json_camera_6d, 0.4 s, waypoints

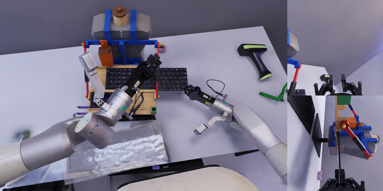R 165 -33 828, -86 -48 19, 0 -38 -93, 5. L 26 -105 571, 57 -77 29, 51 6 -86, 19. Camera 848, 0 -39 -92
{"right": {"position": [0.165, -0.033, 0.828], "rotation": [-0.513, 0.795, -0.323, 0.001, -0.376, -0.927], "gripper": 0.005}, "left": {"position": [0.026, -0.105, 0.571], "rotation": [-0.639, -0.638, -0.430, 0.514, 0.062, -0.855], "gripper": 0.019}}

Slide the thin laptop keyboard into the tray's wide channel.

{"right": {"position": [0.152, -0.033, 0.828], "rotation": [-0.511, 0.795, -0.326, 0.003, -0.378, -0.926], "gripper": 0.002}, "left": {"position": [0.026, -0.105, 0.571], "rotation": [-0.639, -0.638, -0.430, 0.515, 0.061, -0.855], "gripper": 0.020}}
